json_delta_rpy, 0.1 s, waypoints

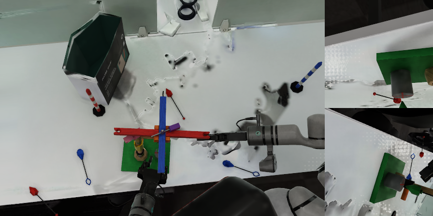R 255 -197 119, 58 71 -41, -2 51 86, 34. L 275 -33 99, 57 -65 -51, 75 66 0, 34. Camera 124 49 1017, 30 -20 -93, -57 -82 0

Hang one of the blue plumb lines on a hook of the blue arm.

{"right": {"position": {"x": -19.6, "y": -10.8, "z": -10.0}, "rotation": {"roll": -11.4, "pitch": -4.9, "yaw": 6.2}, "grip": 0.54}, "left": {"position": {"x": 1.5, "y": -2.8, "z": 4.3}, "rotation": {"roll": 0.0, "pitch": 0.0, "yaw": -0.2}, "grip": 0.54}}
